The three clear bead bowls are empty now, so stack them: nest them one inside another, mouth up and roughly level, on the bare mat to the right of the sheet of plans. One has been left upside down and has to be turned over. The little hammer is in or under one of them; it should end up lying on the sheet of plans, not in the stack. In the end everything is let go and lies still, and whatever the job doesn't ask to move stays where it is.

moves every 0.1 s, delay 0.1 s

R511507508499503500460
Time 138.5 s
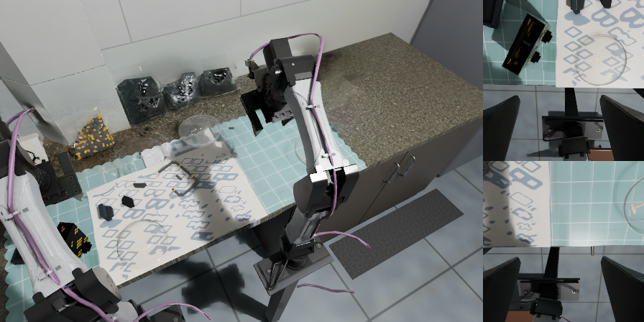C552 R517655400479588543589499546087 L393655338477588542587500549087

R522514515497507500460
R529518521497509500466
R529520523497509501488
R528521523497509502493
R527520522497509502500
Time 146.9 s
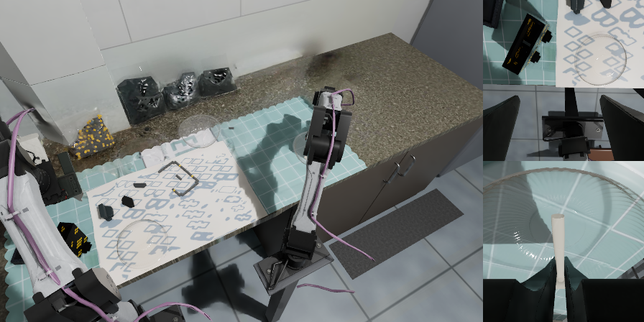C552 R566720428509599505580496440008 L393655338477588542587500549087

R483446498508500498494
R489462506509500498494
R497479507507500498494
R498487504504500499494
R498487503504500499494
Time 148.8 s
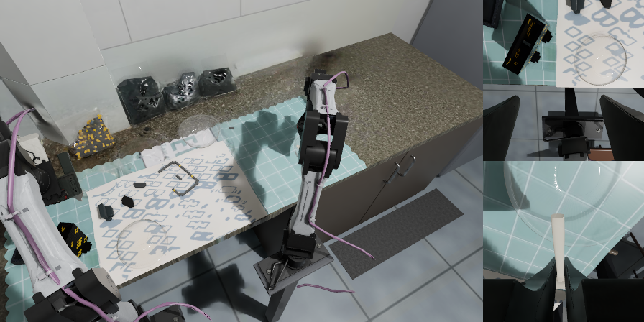C552 R553701424510599514582500443008 L393655338477588542587500549087

R467508471497499500494
R467508471497499500494
R467508471497498500494
R468509472497498500494
R468511472497498500494
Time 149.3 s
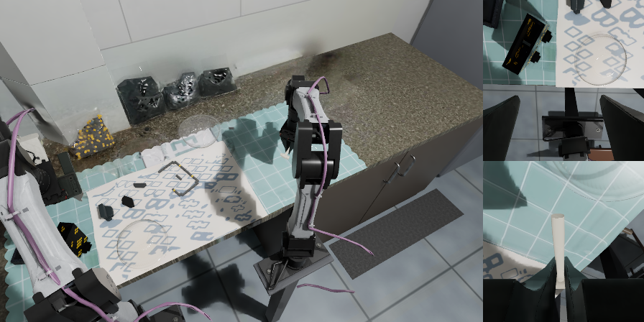C552 R537699412509599514585500448008 L393655338477588542587500549087

R468512471497498499494
R468513471497498499494
R468514471498498499494
R469515471498499499494
R470516471497499499494
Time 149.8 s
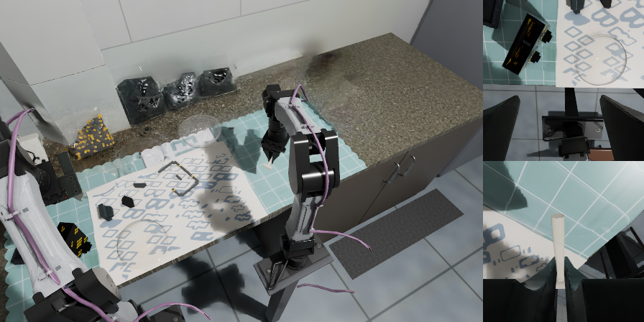C552 R523700403508599515589500454008 L393655338477588542587500549087

R470518471497498499494
R471521471497497498494
R472521471497497498494
R473524472498497498494
R473526473498496498494
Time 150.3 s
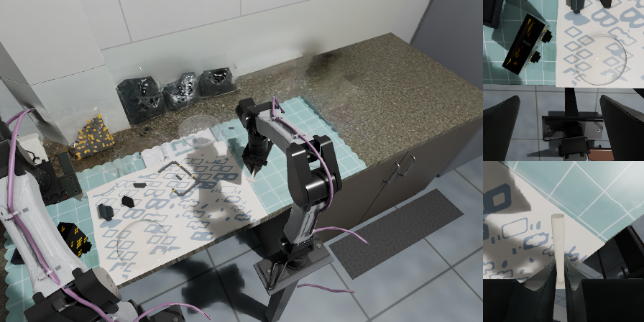C552 R508704393506599515592500462008 L393655338477588542587500549087

R475527472498496497494
R477531473497495497494
R479534475498494497494
R483536477498494496494
R492531481497496495494
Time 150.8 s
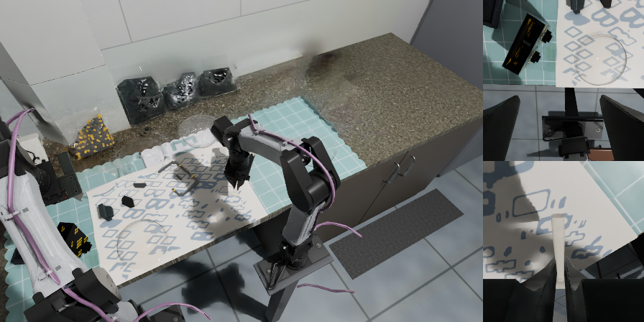C552 R493711384502598519596503473008 L393655338477588542587500549087

R498533485496499495494
R502535488495501495494
R503536488495501494494
R504533487495501494494
R505530489495501494494
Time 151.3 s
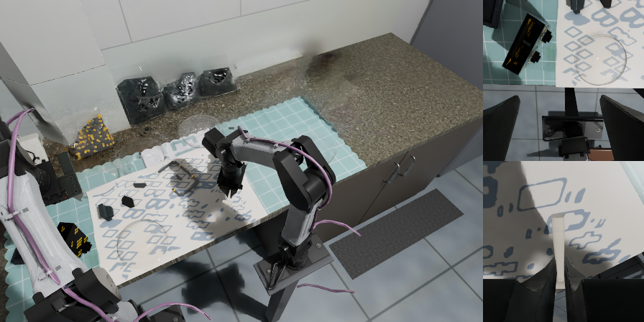C552 R489717382501598519597503475008 L393655338477588542587500549087

R506528489496501494494
R507527490496501494494
R508526489496501494494
R508526490496501494494
R508526490496501494494
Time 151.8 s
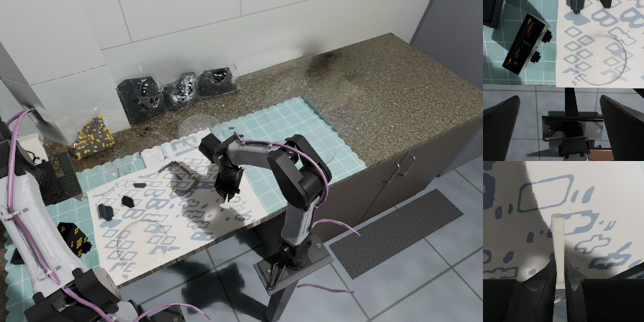C552 R487721381502598519597503474008 L393655338477588542587500549087

R509524490496500494494
R510521491496500494494
R511519492496500494494
R511518492496500495494
R511518492496500495494
R511518492496500495494
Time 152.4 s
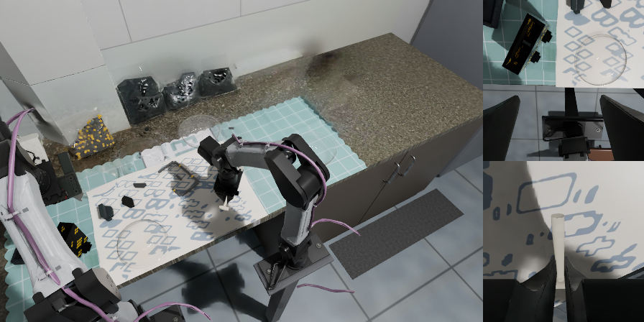C552 R487723380502598519597503474008 L393655338477588542587500549087

R509515493496500495494
R505508497498500497494
R503503499
hold
hold
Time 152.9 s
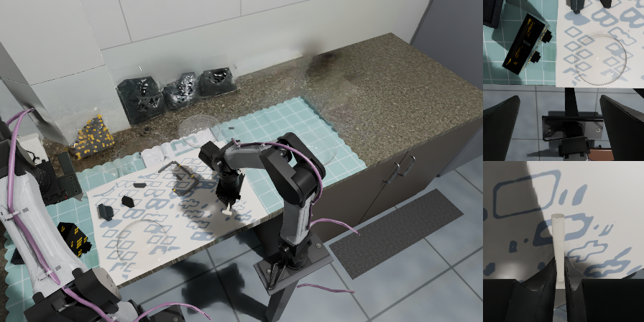C552 R489727378507599515597498474008 L393655338477588542587500549087

hold
hold
R500500501500500500522 L501515503497507498460
R500501501500500500522 L502529506493513497460
R500496501500500500517 L503541509491519495460
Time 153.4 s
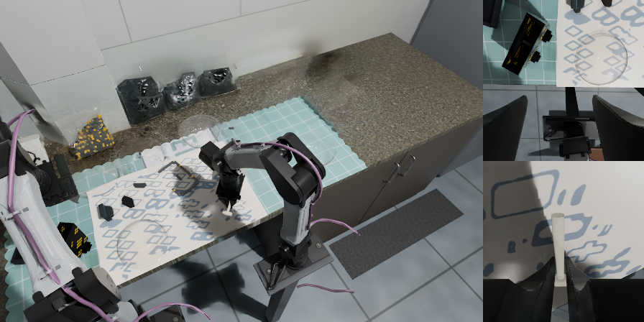C552 R489727378507599515597498474028 L392658338479589540589500545048

R500492500 L503544511490522495460
R495480493 L504542512491523494460
R488469487 L505537511492521495480
R477459487503501504500 L504532511494519495500
R467461485507501509500 L505530510495518495500
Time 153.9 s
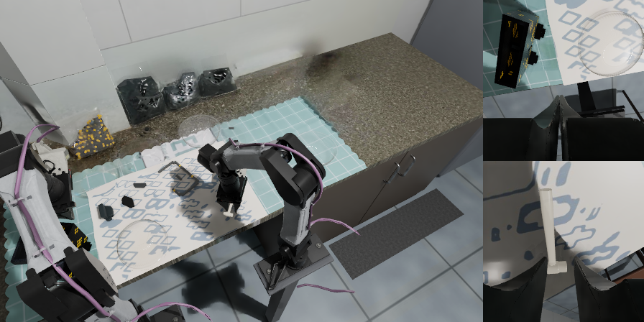C552 R491724373512599511597491476028 L392673340492595531597500526000

R464469480507502511500 L505531510495518495500
R465475473505502510500 L505532510494518495500
R474480481504504508500 L505523508496514496500
R473483481503504510500 L504524508496513496500
R469484478504503513500 L505525509496514496500
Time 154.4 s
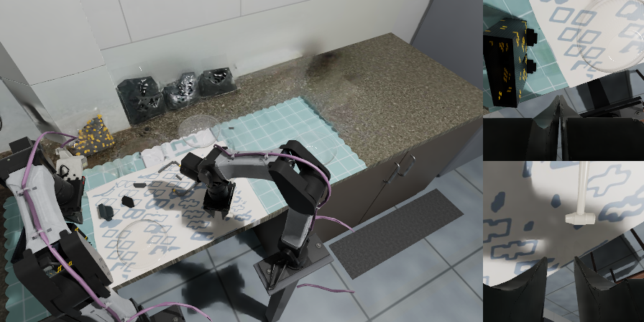C552 R481718363505599516598499478028 L393683342501597524600497508000

R466486471503502514500 L505531510494516495500
R474489478502502511500 L505525507495513495500
R478495476500503511500 L505525507495513495500
R475498473499502513500 L505526508496513495500
R470498467498500515500 L506531509495515495500
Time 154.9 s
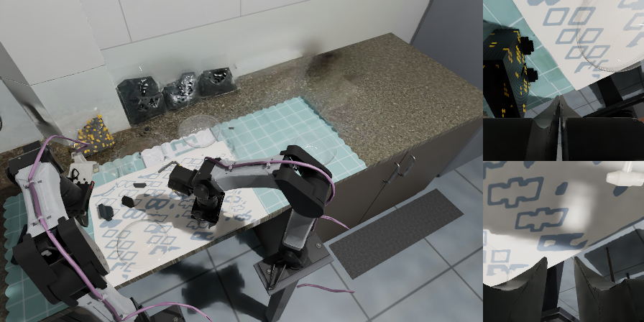C552 R470717354491598520597513479028 L393691344507598517600494494000

R479496475498501511500 L506525506495512495500
R479497475495500512500 L506527507495514495500
R473499473494499516500 L505532508494516495500
R476499473493498515500 L505532508494515495500
R478501473491497512500 L505535506493516494500
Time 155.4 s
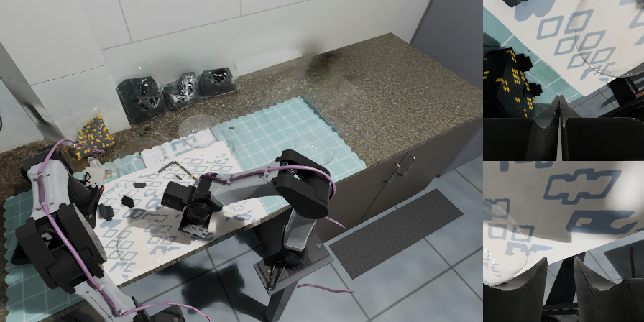C552 R458719346473594520594530481028 L394701347513599508597489478000

R477501477491497511500 L504532506493516495500
R477503478491497510500 L504531506494515495500
R488506482492497505500 L503522505496512497500
R497505486494498501500 L501518505497510498500
R499501489495498500500 L501516505497509498500
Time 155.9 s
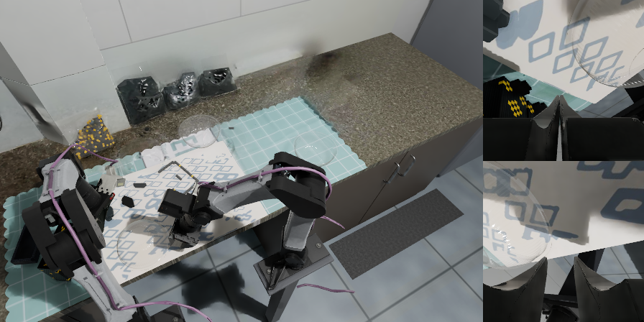C552 R450721340460591513589542482028 L395712348519598497591481464000

R498500491496499500500 L501518505496509498500
R498500492497499500500 L500516506497508499500
R498499492497499500500 L499513507498507500500
R498498494 L498511507499507500500
R499498496 L498511507499507500500
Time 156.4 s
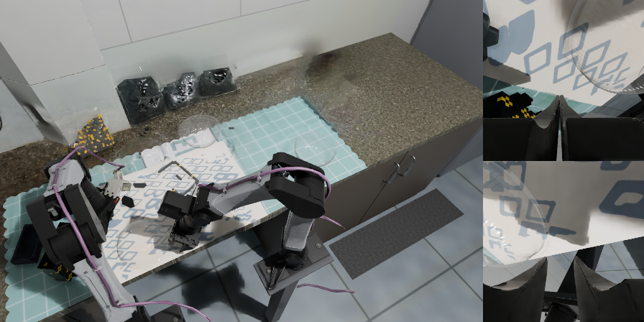C552 R450721338460591511589541481028 L395717348522597491588477458000

R499499498 L498511508499507499500
R499498499 L498508508499505500500
L498506507500504500500
R499498501 L498503506
R498498501 L498502506
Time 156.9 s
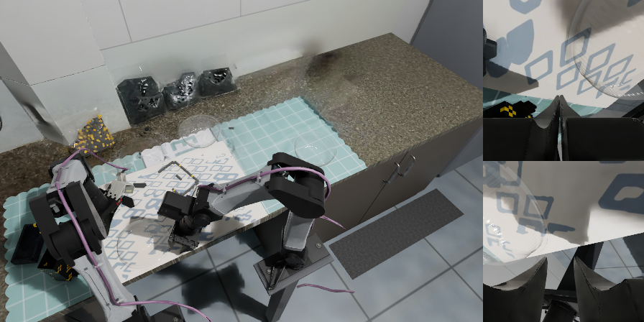C552 R450721338460591509589541481028 L395719349522597488585475454000

R498498501 L499502506
R498498501 L499502506
R498498501 L499502504
R498498501 L499502503
R498498501 L499501502
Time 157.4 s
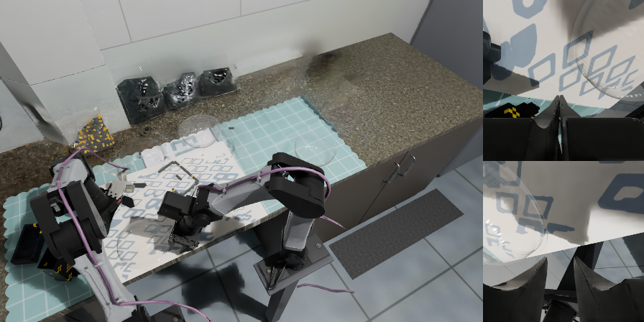C552 R450721338460591509589541481028 L395720350522597488584475453000

R498499501
hold
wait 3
R497509501 L505513498
R495519502 L509525497
R494520503 L513528490497499499500
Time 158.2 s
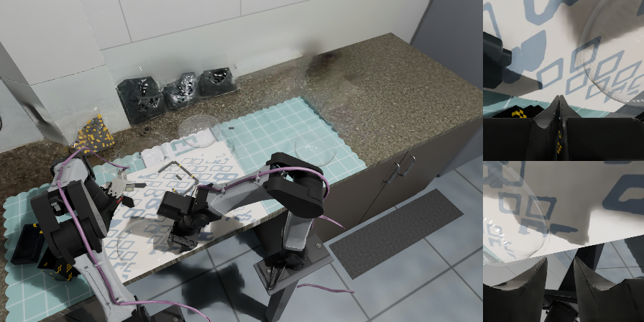C552 R448722338459591510589542481028 L394722352520598491584478451000

R498519502 L514524486495499498500
R499512502 L510515488496498498500
R497507503 L508508489496497498500
R491502504 L510507488496497498500
R486499505 L511506488496497498500
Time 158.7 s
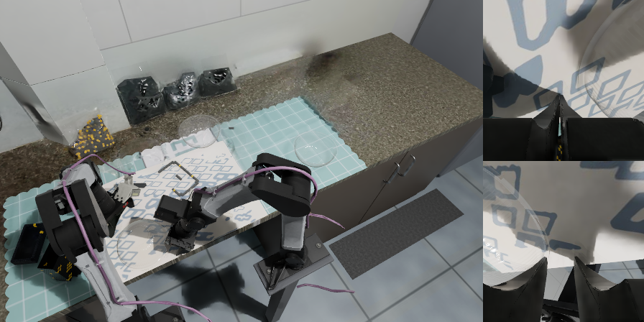C552 R446727338461591509589541481028 L396727352519598490584479450000

R485498506 L513506487496497497500
R486498506 L515505487497497497500
R490496504 L515505487497497496500
R494493503 L514505487497497496500
R496491503501500504500 L514505488497497495500
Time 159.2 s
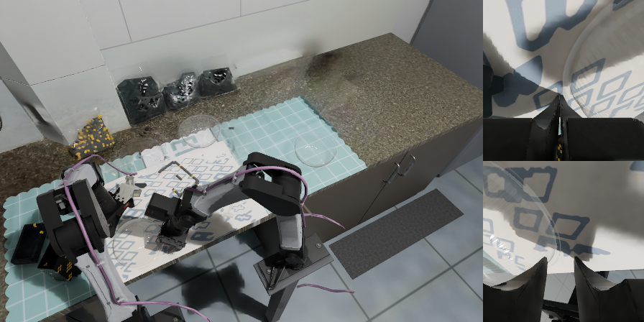C552 R440725339460591509589541481028 L397727352517598490584480449000

R496490504502500508500 L514505488497497495500
R498489504503500514500 L514505488497496495500
R499487504504500519500 L514505488496496495500
R497483505505501522500 L513505489496497495500
R496481506505502522500 L513505489496497495500
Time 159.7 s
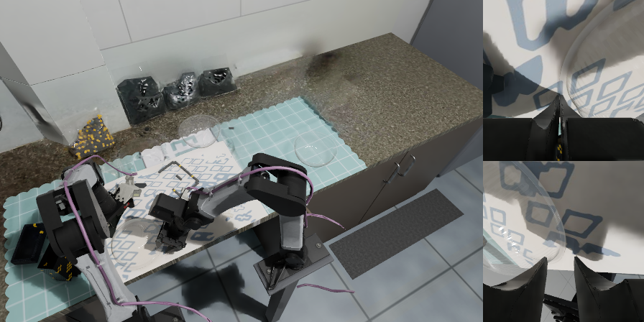C552 R438724339447584510583553484028 L396727352516598491584481449000

R495481507506503522500 L513505489496497495500
R494480508506503522500 L514505489496497495500
R494481509506504522500 L514506490497497494500
R496483510506504521500 L516505490497497493500
R499486510506505518500 L517505490497496492500
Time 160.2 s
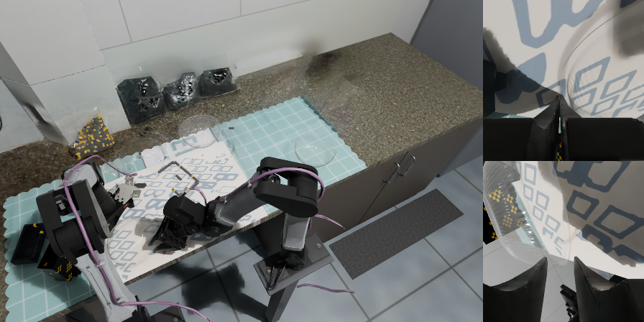C552 R433717339422562513560579488028 L395727352514599491584483449000

R502490510505505515500 L518505490497496492500
R505495509504504512500 L514504491497497492500
R505497507504503511500 L507502494498497494500
R499493507504503510500 L502500496498498495500
R493488509504503509500 L497498498498498496500
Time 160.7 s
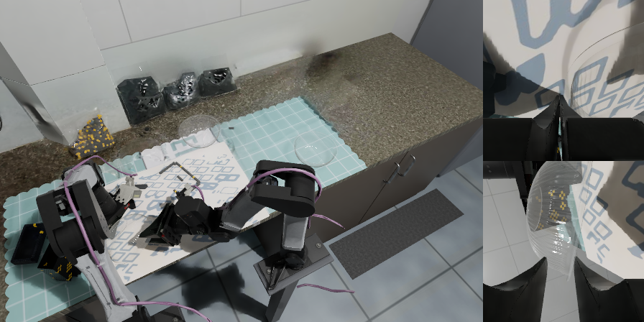C552 R428706341408535518534594492028 L397727351517598489584480451000

R488485510504503508500 L490495502499499497500
R484483511504503508500 L485492507
R483481511503503507500 L483491510
R479477511503503508500 L473481517503500500500
R474473512503502508500 L464473521503500501500
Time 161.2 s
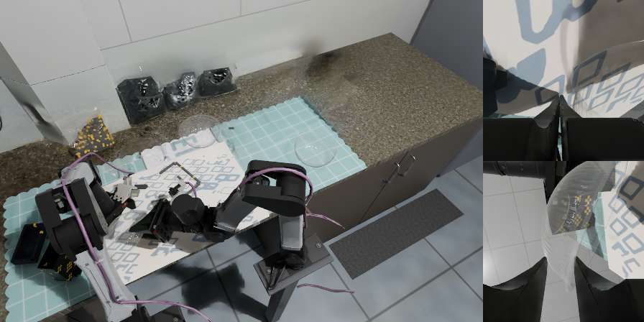C552 R421700342405524519523597495029 L396725351522596485584473453000

R481480510503502506500 L467479519504500502500
R491489507503502503500 L476489512505501503500
R499499506 L487495504502502502500
R500501506 L490497502
R500501506 L490497502
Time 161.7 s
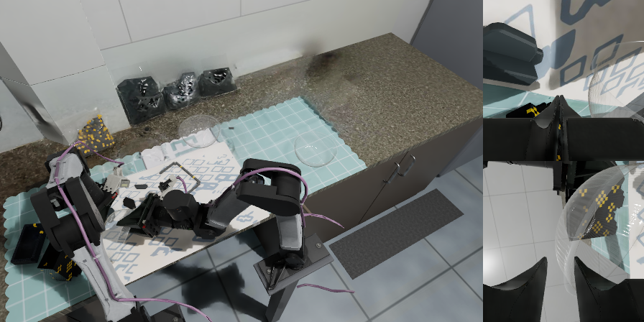C552 R415694343404517520517598496029 L390720355523597487584474453000

R500501506 L489496503
R501500505 L490496502
R501499504 L492498500
R501499504 L496499499
R500499503 L498500499
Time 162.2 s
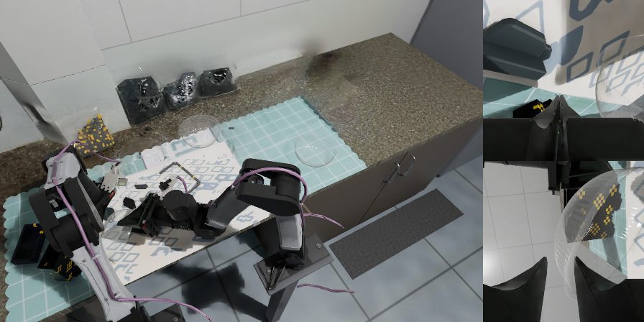C552 R415694344404518521518598497029 L388719356522597488584475452000

R500499502
hold
hold
hold
hold
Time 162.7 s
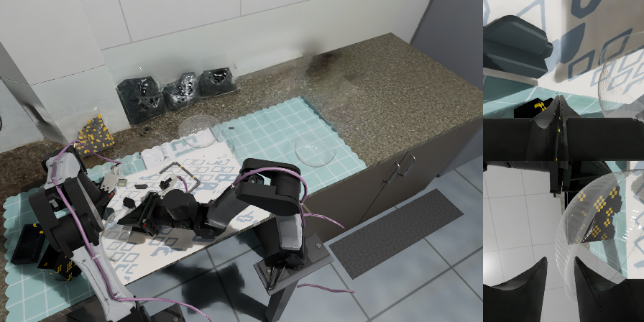C552 R415694345404517522517598498029 L388719356521597488584476452000

R495497501499500500472 L493487504503494501540
R490494502499500500472 L486475509505490502540
R487492503499499500488 L481467513507486503540
R490489502498499492492 L478461515509481504540
R490476501497499487493 L477458515509478503540
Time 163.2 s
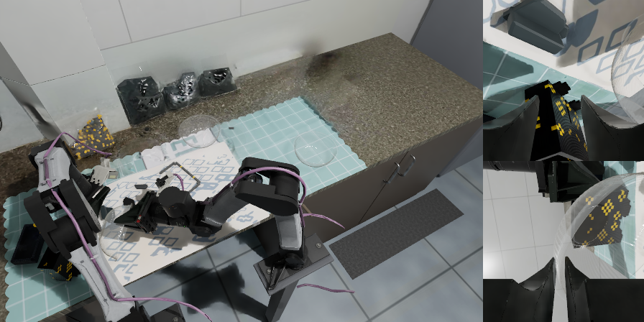C552 R412692346404518522518598497009 L382711358518598494588481457054

R498457497496499484493 L477460513510475503523
R505442496496499485493 L477463511511474503507
R511430495497499489493 L480469506511474502500
R514424494497499494493 L481473503511474501500
R521437492497499496493 L482476499511474501500
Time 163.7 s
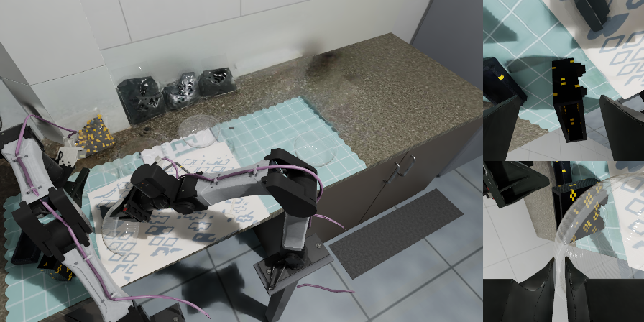C552 R414682346416550520550586491009 L370694361509599511598494482086

R525451491497499497493 L483474498511474501500
R518468492 L485473498511475502500
R509477494498499503493 L486470501513478503500
R504484495499499504493 L489471502512481503500
R505487495498499503493 L495472502510487502500
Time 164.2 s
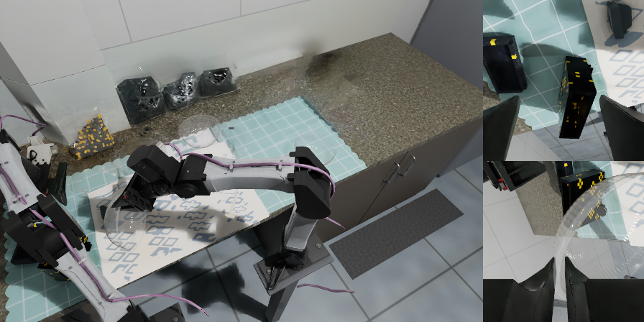C552 R419670345419556520555583490009 L362690359501598520599497510086

R505487495498499503493 L497471503510489503500
R505487495498499503493 L498474503510490503500
R504489495 L498475501509491503500
R503493496 L498473500509491503500
R501498497 L498473500509491503500
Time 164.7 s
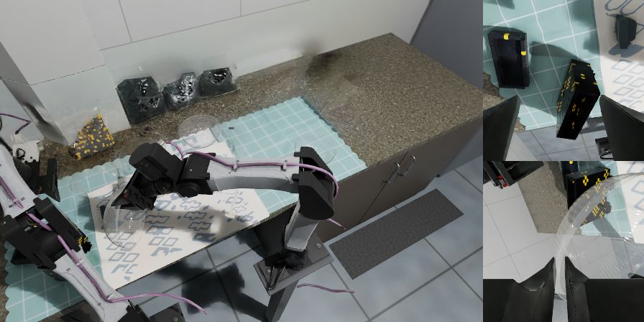C552 R420667344418554519553584490009 L358686359496597525598498521086

R500500498 L497473501509491503500
L497472502509492503500
L499474502509494503500
L502480502507496502500
L504484501506497501500
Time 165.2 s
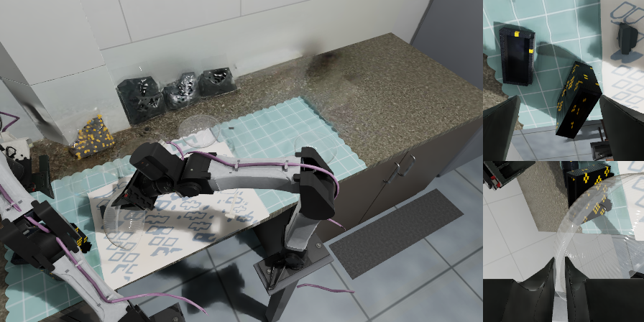C552 R421667344418554518553584489009 L356683358492596528596500528086

L505484502506497501500
L505484501505497501500
L506484500505498501500
L505486500504498501500
L503492500503499500500
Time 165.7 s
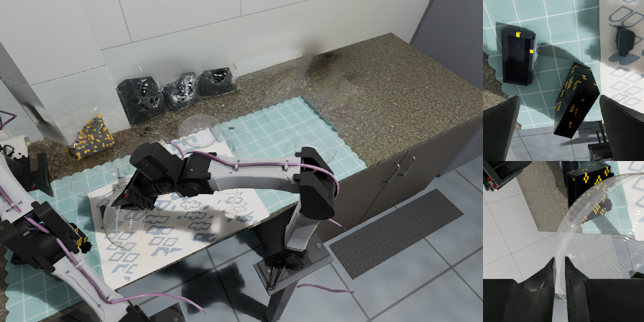C552 R421667344418554518553584489009 L356680359490594531595500530086

L502499501
L500504501
L499504500
L499504500
L499504500
L499504500
L499504500
L499503500
L499503500
L499503500
R500501501 L499503500
R501503505502500499493 L499503501
R503505511504500498493 L500503501
R505508519507501496493 L500503501
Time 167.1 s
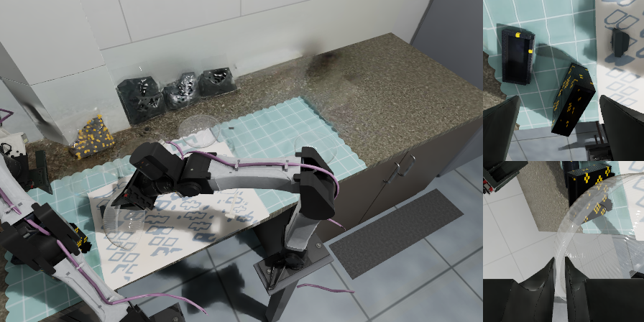C552 R421667344418554518553584489009 L357678359490594533595499531086

R508511528510501494493 L500502500
R511514534513501493493 L500502500
R513515540515501492493 L500502500
R517519544517500490493 L500502500
R522523549519500487493
